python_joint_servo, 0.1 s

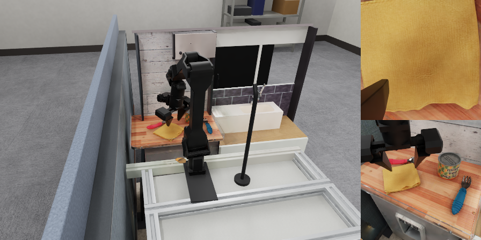R joints 6 87 51 -48 -6 -31, 266 44 63, 12 11 -99, 61 -79 -2, 63. Camera -715 174 677, 84 -14 -52, -16 -99 0
arm.servo_j([0.104, 1.511, 0.898, -0.830, -0.097, -0.546])
arm.gripper.move(0.063)

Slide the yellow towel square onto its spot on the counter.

arm.servo_j([0.140, 1.506, 0.894, -0.831, -0.096, -0.546])
arm.gripper.move(0.062)
